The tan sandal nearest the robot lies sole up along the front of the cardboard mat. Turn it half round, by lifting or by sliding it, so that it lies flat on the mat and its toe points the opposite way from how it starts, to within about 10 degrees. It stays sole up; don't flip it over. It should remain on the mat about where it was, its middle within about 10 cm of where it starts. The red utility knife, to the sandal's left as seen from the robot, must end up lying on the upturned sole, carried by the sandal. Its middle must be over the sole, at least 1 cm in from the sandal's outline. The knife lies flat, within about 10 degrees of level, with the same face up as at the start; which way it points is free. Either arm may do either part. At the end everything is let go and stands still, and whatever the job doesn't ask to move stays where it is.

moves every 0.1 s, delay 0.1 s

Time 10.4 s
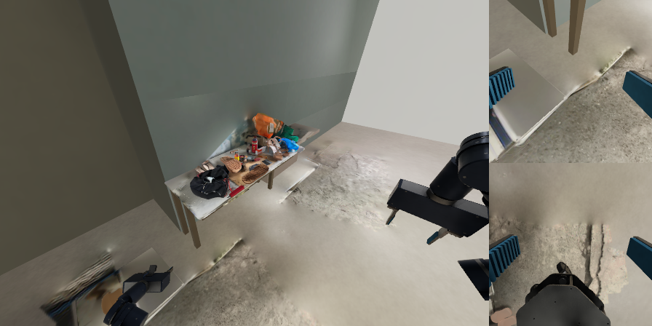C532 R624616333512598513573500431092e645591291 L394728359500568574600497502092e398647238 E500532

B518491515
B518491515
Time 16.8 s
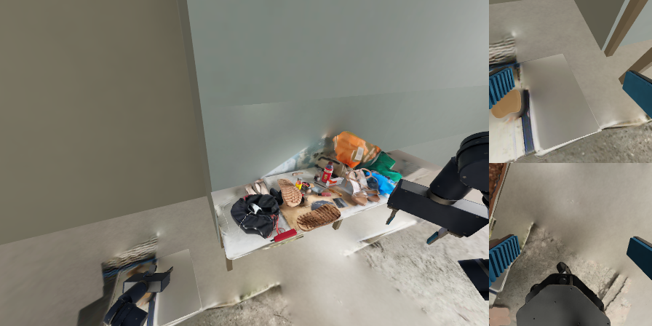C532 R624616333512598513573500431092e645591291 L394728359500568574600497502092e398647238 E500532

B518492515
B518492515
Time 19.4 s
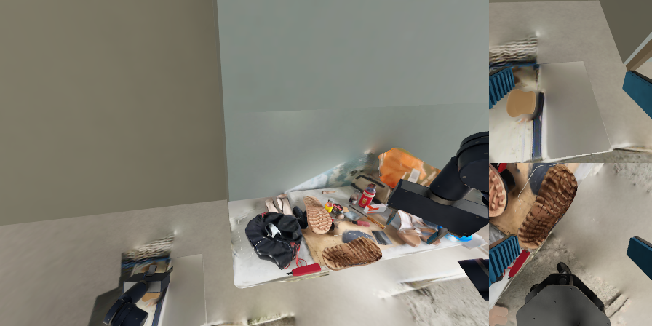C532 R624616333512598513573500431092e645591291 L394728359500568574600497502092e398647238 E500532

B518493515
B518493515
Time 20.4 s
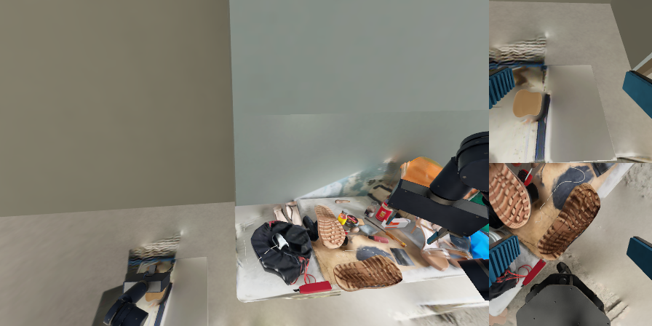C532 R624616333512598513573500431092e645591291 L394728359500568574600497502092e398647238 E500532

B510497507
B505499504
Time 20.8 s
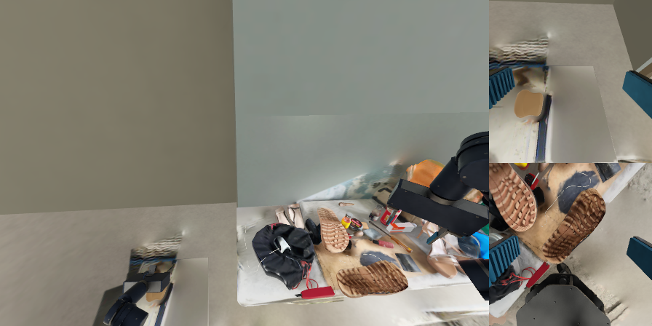C532 R624616333512598513573500431092e645591291 L394728359500568574600497502092e398647238 E500532

hold
R498504501500502501500e499503499
R491518503500506502500e496511498
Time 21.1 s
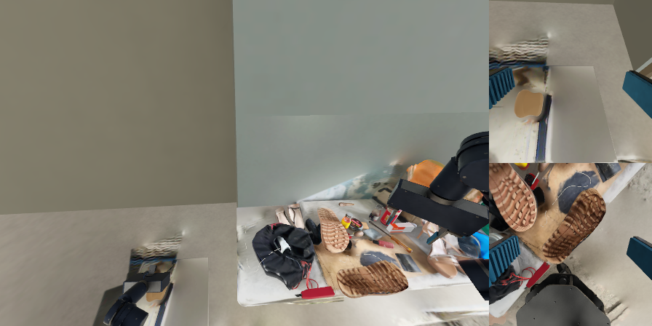C532 R624617333512598512572500431092e645591291 L394728359500568574600497502092e398647238 E500532

R482535505499512503500e492521496
R475551504498516504500e487530494
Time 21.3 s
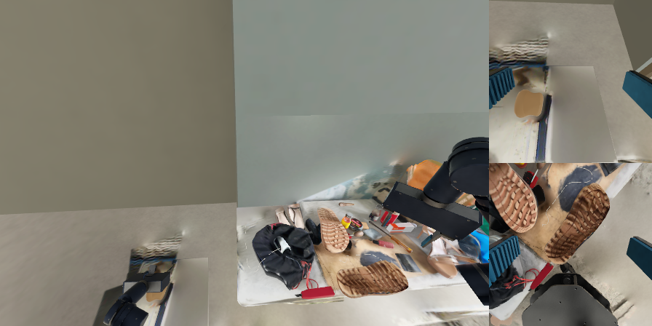C532 R621622334511599511567501426092e644595290 L394728359500568574600497502092e398647238 E500532

R469562501498518505500e484537490
R465570496497520505500e482541485
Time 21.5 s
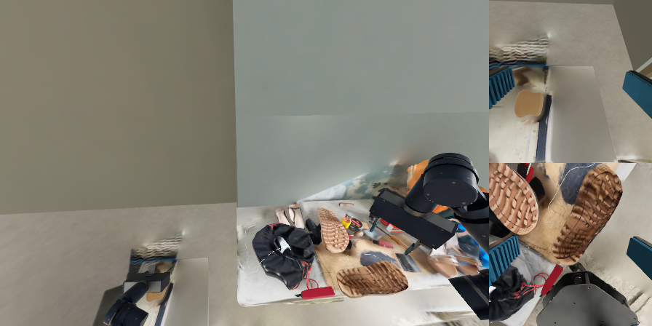C532 R615634335509599509557502418092e641602288 L394728359500568574600497502092e398647238 E500532

R463573490497521505500e481541481
R463571484497520505500e481540477
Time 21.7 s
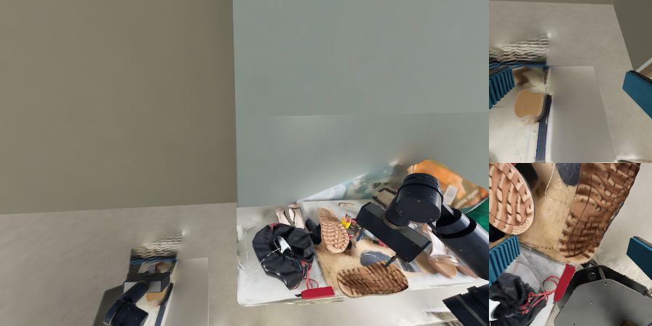C532 R607650334506600506542503409092e637611285 L394728359500568574600497502092e398647238 E500532

R466565480497518504500e482535475
R470554480497515503500e485528477
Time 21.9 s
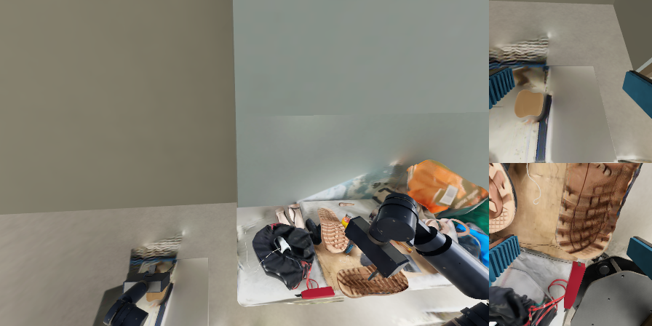C532 R599665330504600503527502404092e633619280 L394728359500568574600497502092e398647238 E500532

R476540482498511503500e488521481
R486523488499507502500e493512487
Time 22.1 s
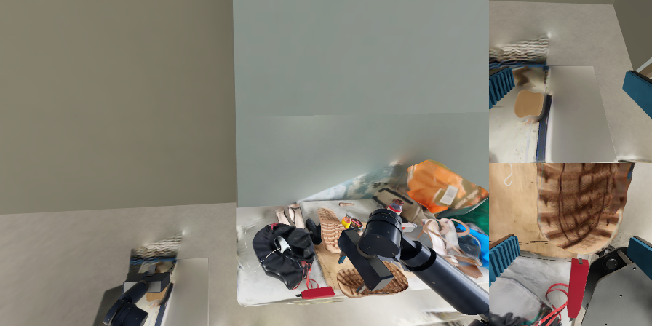C532 R593676326501600501517501401092e630625275 L394728359500568574600497502092e398647238 E500532

R495508495e497504496
hold
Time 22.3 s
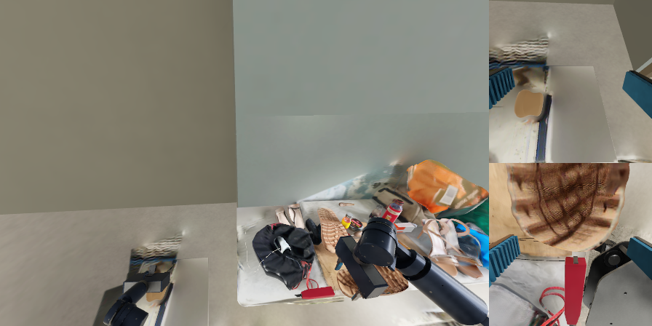C532 R591680324500600500513500401092e629627273 L394728359500568574600497502092e398647238 E500532

hold
hold
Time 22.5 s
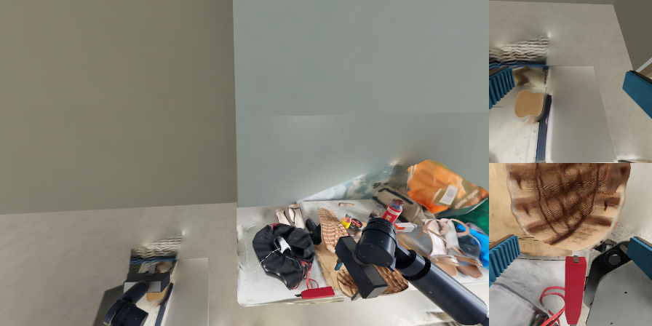C532 R591680324500600500513500401092e629627273 L394728359500568574600497502092e398647238 E500532

hold
R501503502
R501507503500499500500
R503509502
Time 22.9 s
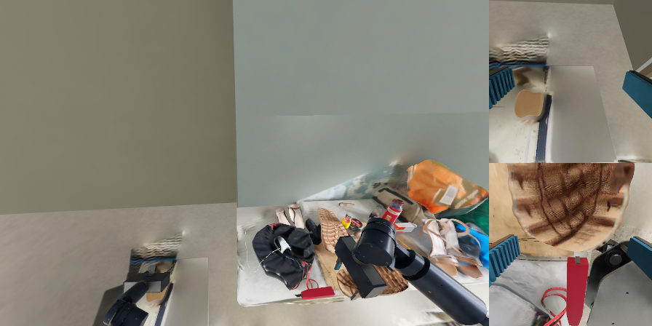C532 R591681325500600500513500401092e629627273 L394728359500568574600497502092e398647238 E500532

R504510501
R507509501
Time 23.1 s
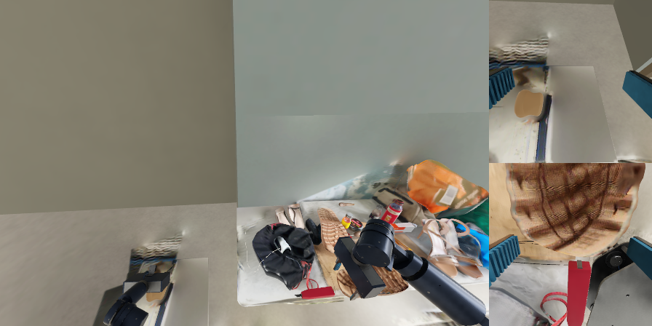C532 R591683325500600500513500401092e629627272 L394728359500568574600497502092e398647238 E500532

R510508501
R511506501
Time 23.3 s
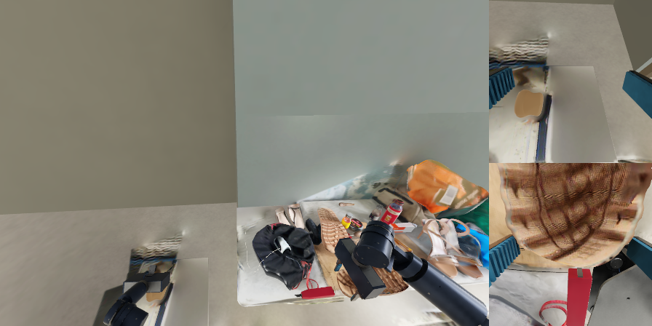C532 R593685325500600500514500401092e630627271 L394728359500568574600497502092e398647238 E500532

R511504502
R508501501
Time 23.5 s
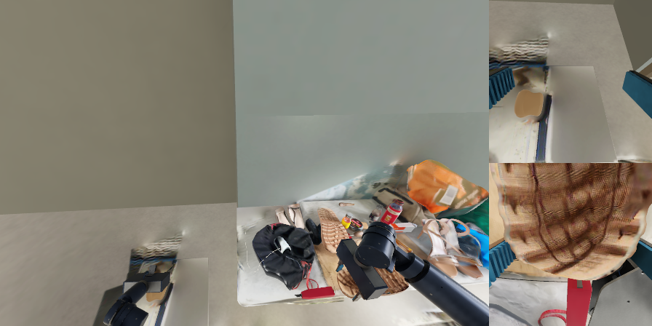C532 R596686326500600500514500401092e632627270 L394728359500568574600497502092e398647238 E500532

R505499501
R503500501500499500460
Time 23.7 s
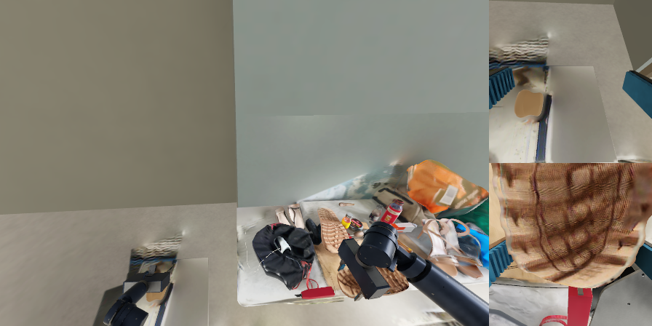C532 R597686326501600500513500401092e633627270 L394728359500568574600497502092e398647238 E500532

R501500500500499500460
R500499500500500500460
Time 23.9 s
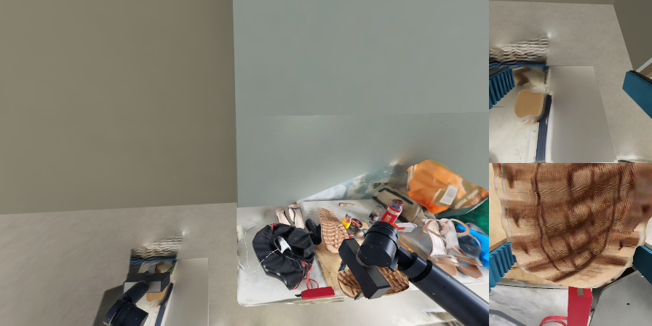C532 R597686326500600500514500401086e633627270 L394728359500568574600497502092e398647238 E500532

R500499500500500500460
R500500500500500500460
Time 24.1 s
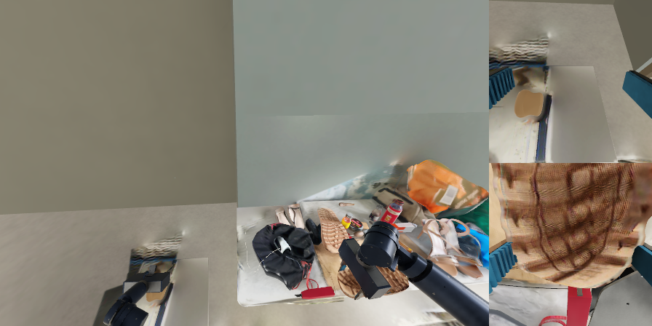C532 R597686326500600500514500401085e633627270 L394728359500568574600497502092e398647238 E500532

R500500500500500500460
R500494500
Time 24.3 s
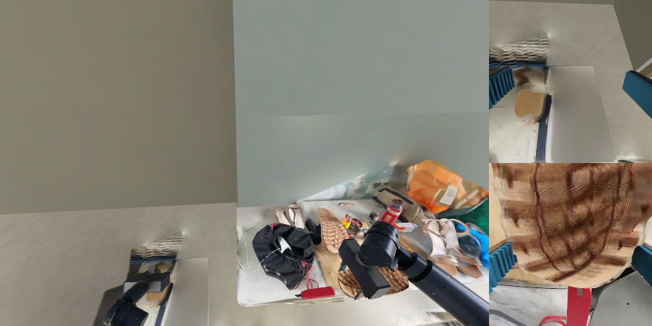C532 R597686326500600500514500401085e633627270 L394728359500568574600497502092e398647238 E500532

R500489500
R502483501500502500490
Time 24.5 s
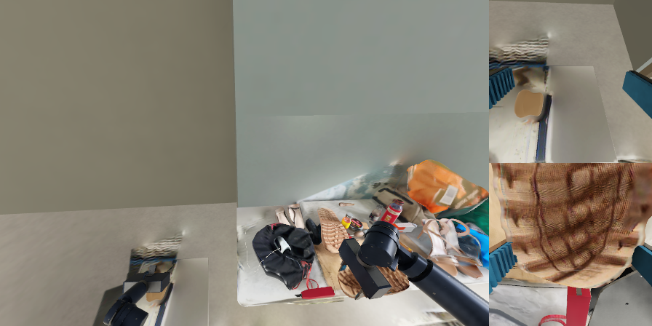C532 R598685326500600500514500401085e633627270 L394728359500568574600497502092e398647238 E500532

R504478502500504500490
R509477506500509500490
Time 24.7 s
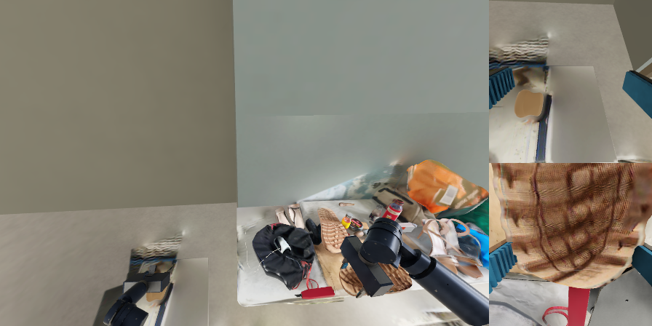C532 R598680326500600500511500401085e633625272 L394728359500568574600497502092e398647238 E500532

R513477509500513500490
R508486506500507500490
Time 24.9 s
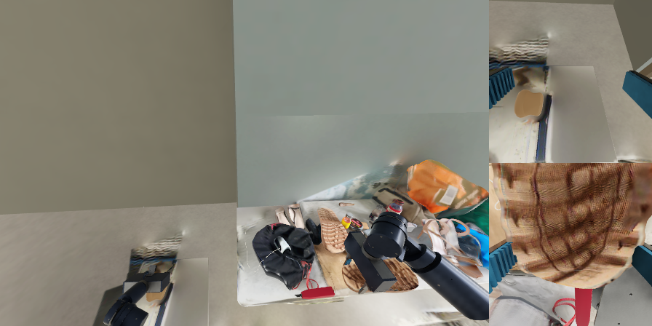C532 R600676328500600500504500400085e633625273 L394728359500568574600497502092e398647238 E500532

R501496501
R500500500
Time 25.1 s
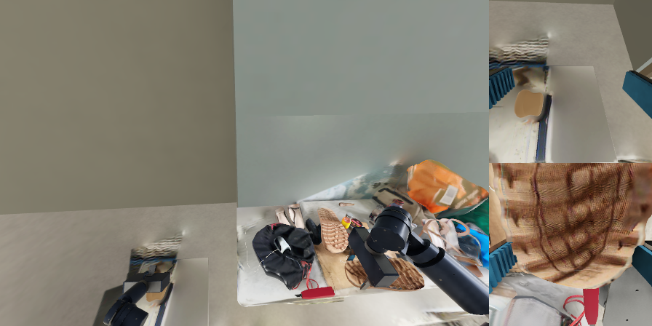C532 R602674329500600500500500400085e634624274 L394728359500568574600497502092e398647238 E500532

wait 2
Re500500500
R502499501500503500490e500499500
R504499503500508500490e501499500
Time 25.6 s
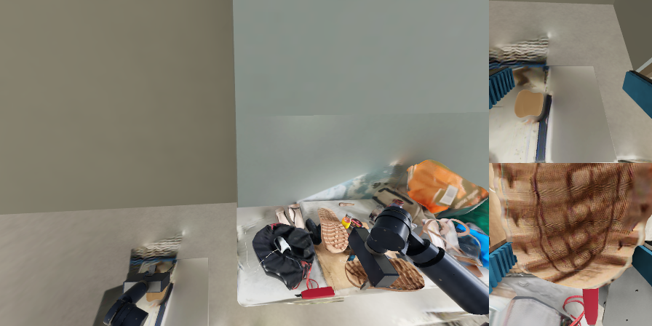C532 R602674329500600500498500400085e634624274 L394728359500568574600497502092e398647238 E500532

R506499505501511500490e501499500
R508498506501514500490e501499500
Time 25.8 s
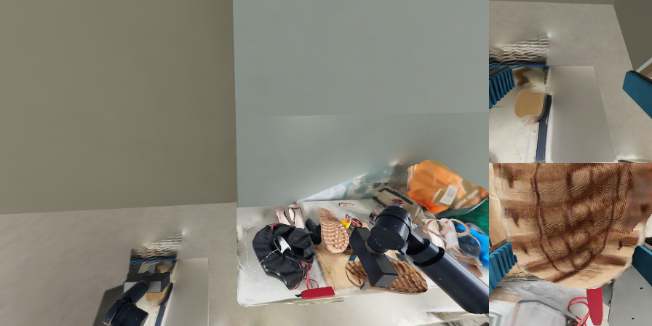C532 R603674329500600500492500400085e634624274 L394728359500568574600497502092e398647238 E500532

R510498507500517500490e500499501
R512498508500519500490e501499501
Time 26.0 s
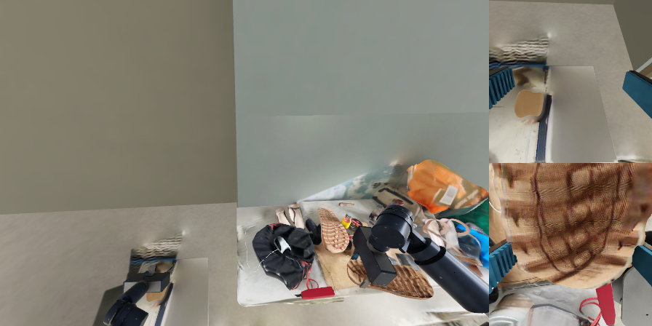C532 R605674330500600500480500402085e634623274 L394728359500568574600497502092e398647238 E500532

R514498508501522501490e502499500
R515498508501524501490e502500499
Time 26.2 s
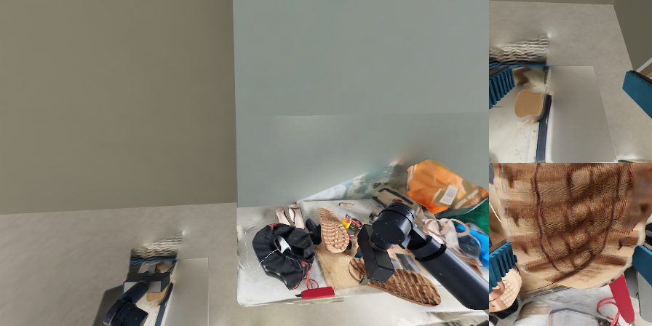C532 R608673332500600501464501407085e634623275 L394728359500568574600497502092e398647238 E500532

R516499508501526500490e501499501
R517499509501528501490e501499501
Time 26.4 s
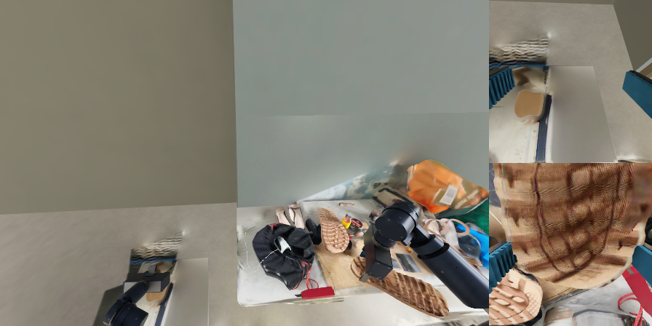C532 R611673334500600501447501415085e634623275 L394728359500568574600497502092e398647238 E500532

R518498508500529501490e501498501
R518498507500531501490e501498502
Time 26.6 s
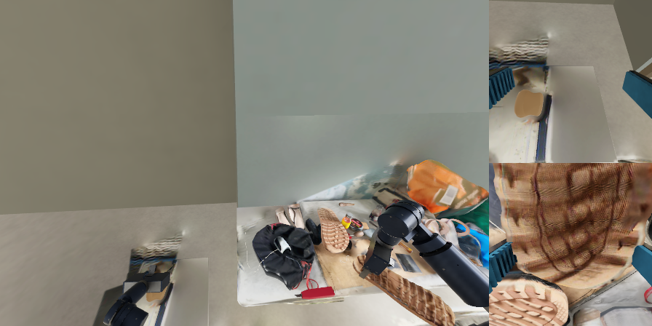C532 R615673336500600502429501430085e635623275 L394728359500568574600497502092e398647238 E500532

R519499507500532501490e501499501
R520500507500532502490e501498501
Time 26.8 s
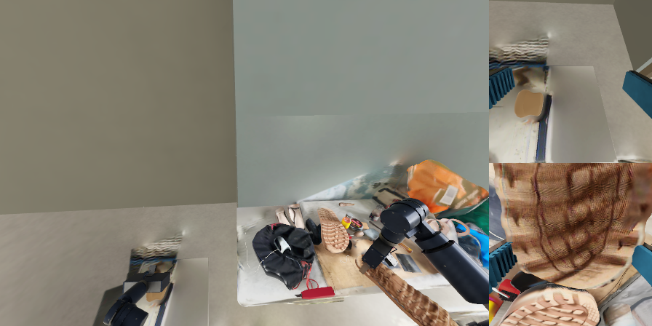C532 R620673338499600502411500455085e635623275 L394728359500568574600497502092e398647238 E500532

R520500506500533502490e502498501
R520500504499533501490e501498501
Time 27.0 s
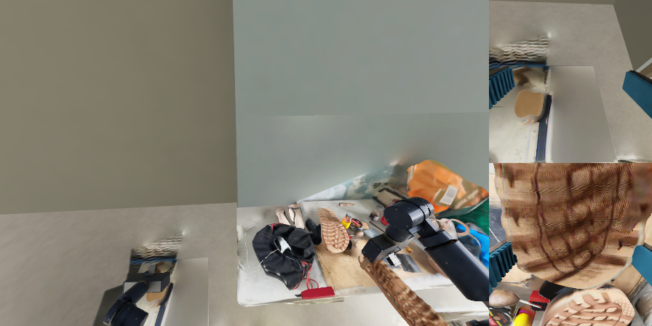C532 R623673339498600502404499473085e635623275 L394728359500568574600497502092e398647238 E500532

R519500503499533502490e501498502
R519501503499533502490e501499501
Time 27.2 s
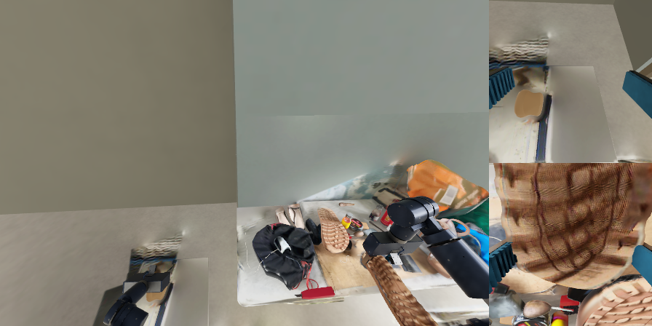C532 R628673339498600502400498500085e636622275 L394728359500568574600497502092e398647238 E500532

R518502502498532502490e501498502
R517502501498532502490e501498501
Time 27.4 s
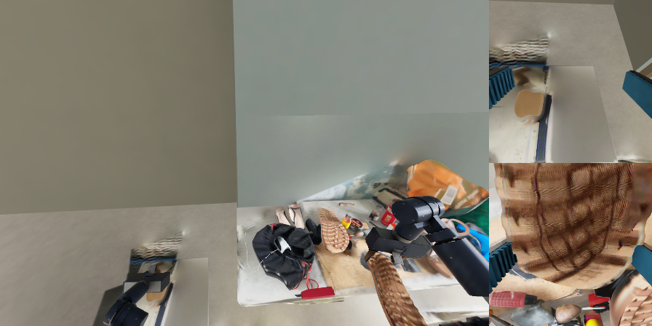C532 R632674340497600501403497525085e636622275 L394728359500568574600497502092e398647238 E500532

R517502500498531502490e501499501
R516502499498530502490e501499500
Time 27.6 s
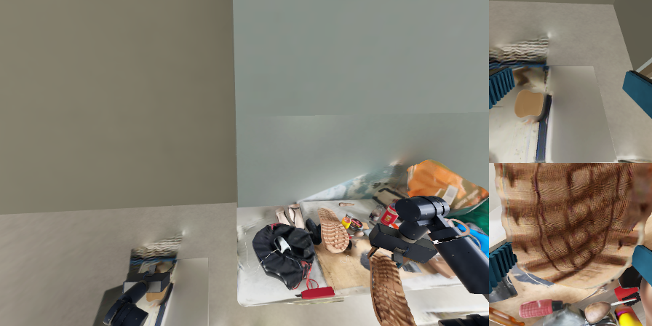C532 R636674340495600500416496554085e636622276 L394728359500568574600497502092e398647238 E500532

R514503499498529502490e501499500
R513503498498527502490e500499501
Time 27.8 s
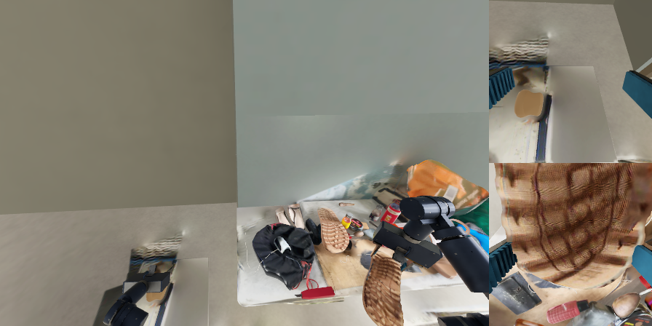C532 R639675340494600500427496568085e636622276 L394728359500568574600497502092e398647238 E500532

R511503498498525501490e500499501
R510504498497523501490e501499501
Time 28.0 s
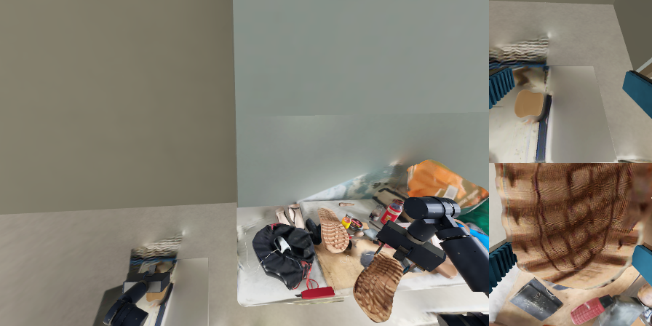C532 R642676339493600500443496582085e636622276 L394728359500568574600497502092e398647238 E500532

R509503498497521502490e501498501
R508502498498519502490e500499501
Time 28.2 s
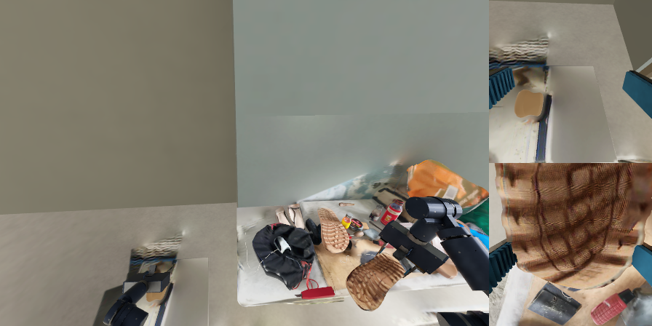C532 R644677338491600498461498592085e637622276 L394728359500568574600497502092e398647238 E500532

R507503498498516501490e500500500
R505503498498513501490e500500500
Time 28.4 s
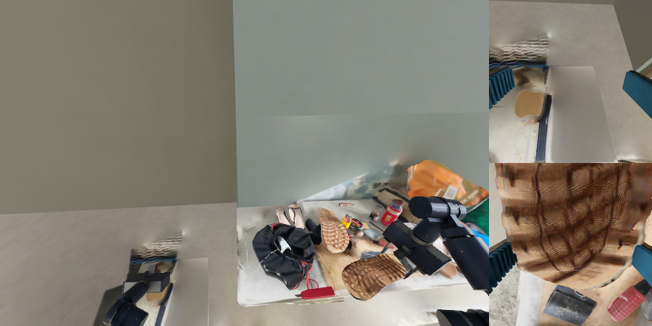C532 R646677338491600498474499597085e637621276 L394728359500568574600497502092e398647238 E500532

R504501498499511501490e500500500
R503501499499508500490e500500499
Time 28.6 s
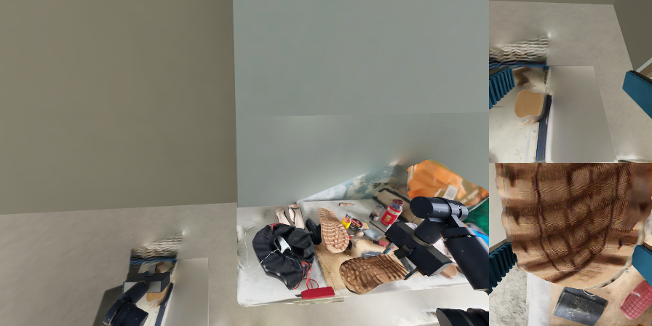C532 R647678338490599498483500598085e637621276 L394728359500568574600497502092e398647238 E500532

R501501499499504500490e500499500
Re500500500
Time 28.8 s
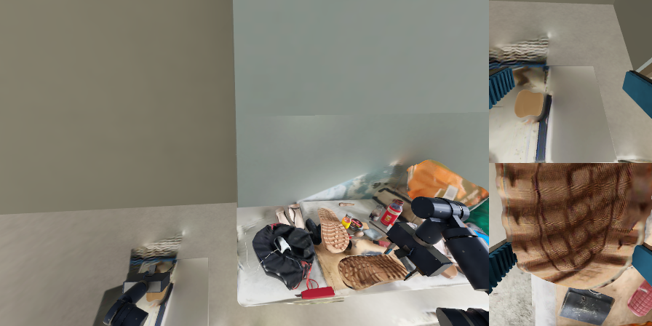C532 R647678337489599498485501599085e637621276 L394728359500568574600497502092e398647238 E500532

hold
hold
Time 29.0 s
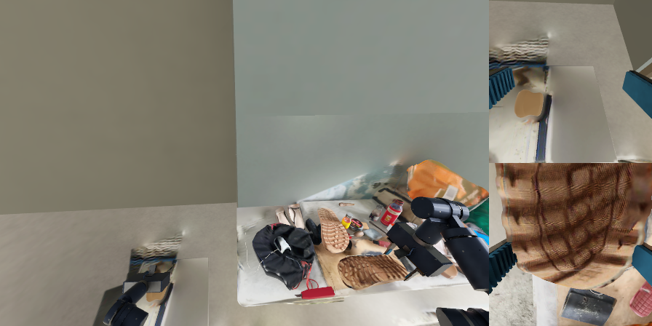C532 R647678337489599498486501599085e637621276 L394728359500568574600497502092e398647238 E500532

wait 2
R501505500500500499490
R501511500501500498490
R500510500
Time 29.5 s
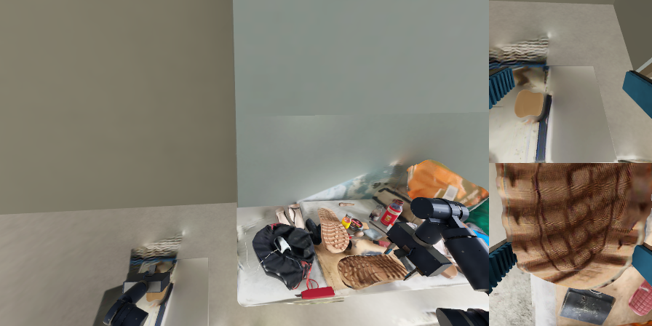C532 R647679338490600498486500599085e637622276 L394728359500568574600497502092e398647238 E500532

R500509500500500498490
R500510500
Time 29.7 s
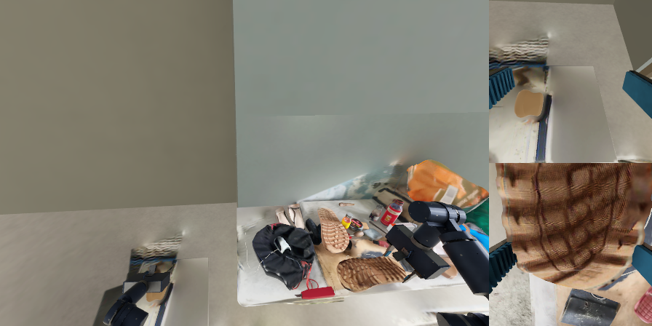C532 R647682337492600499486500599085e636623275 L394728359500568574600497502092e398647238 E500532

R499510499500500498490
R500508500
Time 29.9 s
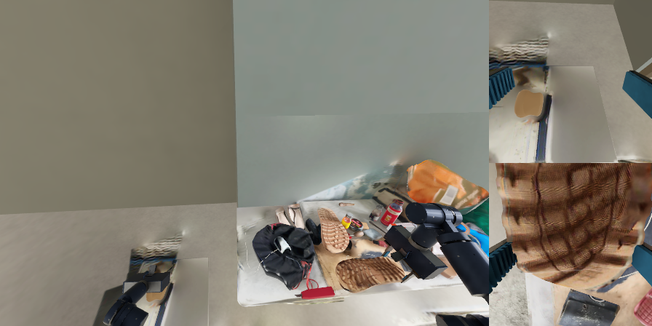C532 R647684338493600499486500599085e635624274 L394728359500568574600497502092e398647238 E500532

R500505500
R500503500
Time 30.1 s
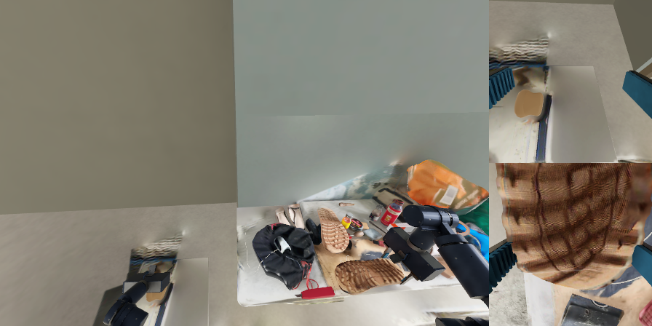C532 R647686337494600499486501599085e635624274 L394728359500568574600497502092e398647238 E500532

R500501500500500499514
R500499500500500499507
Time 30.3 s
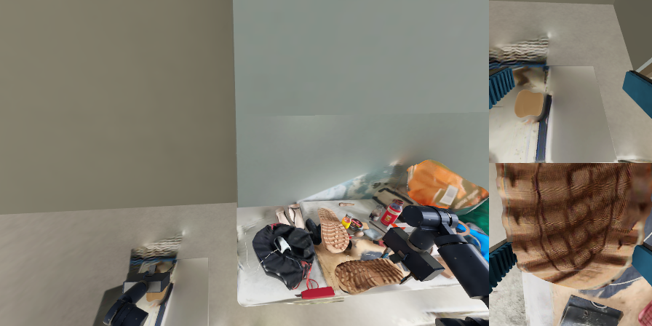C532 R647686338494600499486500599086e635624274 L394728359500568574600497502092e398647238 E500532

hold
hold
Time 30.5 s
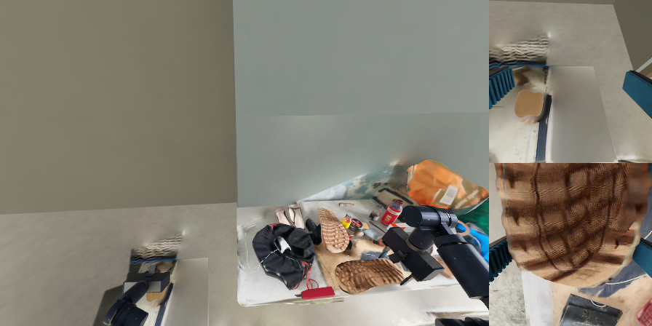C532 R647686338495600499486500599093e635625274 L394728359500568574600497502092e398647238 E500532

hold
hold
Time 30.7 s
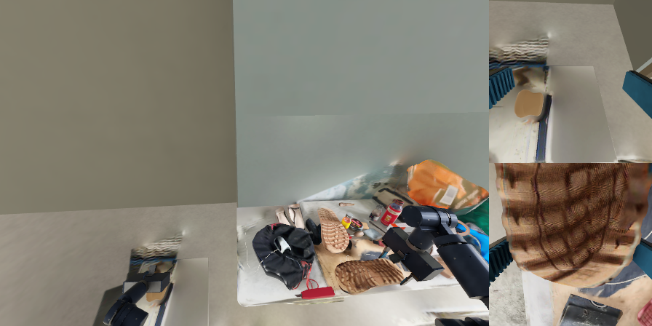C532 R647686338495600499486500599092e635624274 L394728359500568574600497502092e398647238 E500532

hold
R503496500
R506493501
R506484501
R504476500
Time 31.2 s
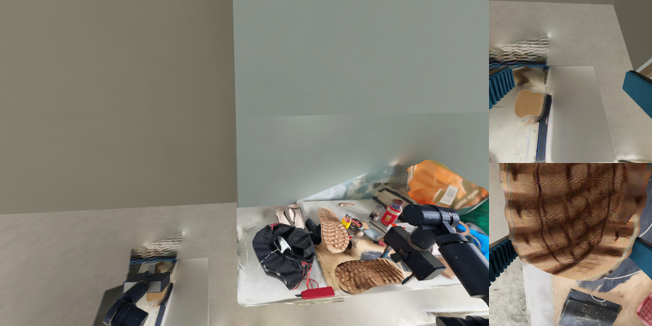C532 R649684338495600499486500599092e636624274 L394728359500568574600497502092e398647238 E500532

R495471500500500500481
R488468499500500500481
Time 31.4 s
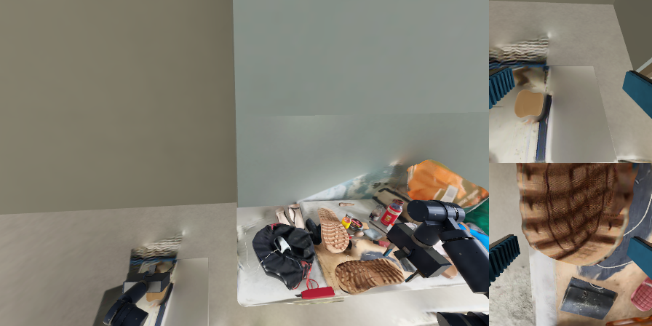C532 R649676338496600499486501599078e636622276 L394728359500568574600497502092e398647238 E500532

R475467495500500500472
R465467492500500500476
